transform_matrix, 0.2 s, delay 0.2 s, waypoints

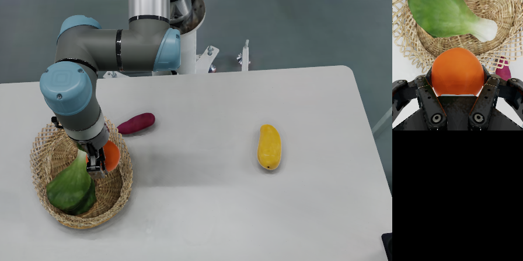R 602 117 136, 0 0 -100, -87 -49 1, 71. Camera 845 447 956, -42 -17 -89, -39 92 1
matrix: 0.492 -0.871 -0.005 0.602 -0.871 -0.492 -0.004 0.117 0.001 0.006 -1.000 0.136; gripper: 0.071

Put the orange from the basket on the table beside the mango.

matrix: 0.490 -0.872 0.000 0.597 -0.872 -0.490 -0.003 0.180 0.003 0.001 -1.000 0.126; gripper: 0.031
